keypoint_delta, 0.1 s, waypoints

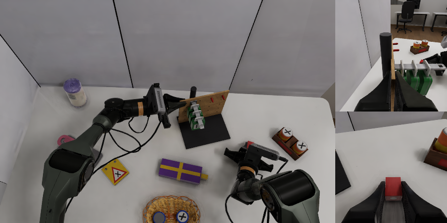R 291 924 335, 33 49 81, 93 -2 -37, 24. L 42 782 442, 95 20 24, 24 0 -97, 5. Camera 942, -1 89 46, 100 1 0

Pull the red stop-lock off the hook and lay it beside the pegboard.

R501504501478499510519499494 L500499500499502504501502495
